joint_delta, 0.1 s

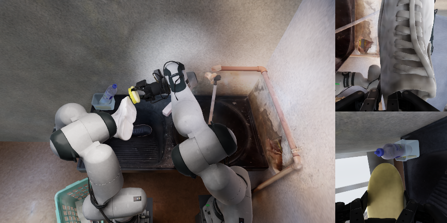R joints -102 -29 115 -110 102 100 -20, 563 195 229, 2 94 -35, -15 -34 -93, 65. L joints 4 24 36 -125 -56 42 64, 348 253 216, -19 -95 24, 14 22 97, 14. Camera -132 36 1102, 55 -2 -84, -5 -100 -1

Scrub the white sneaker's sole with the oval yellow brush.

R491478507522498499520460 L500502500501499502500486
